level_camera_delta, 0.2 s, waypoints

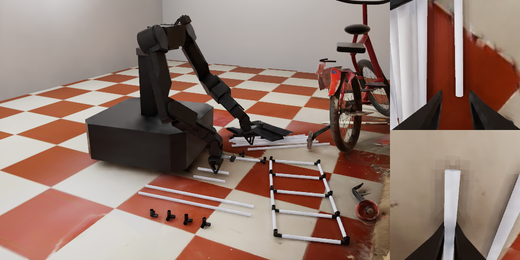R 113 859 1709, 1 100 1, -33 2 -94, 12. L 345 826 2043, 30 95 5, 15 1 -99, 36. Base. Camera 878, 0 34 94, 100 0 0

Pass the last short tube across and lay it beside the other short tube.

R500500500500500500522 L501501500500500500502 B500500500
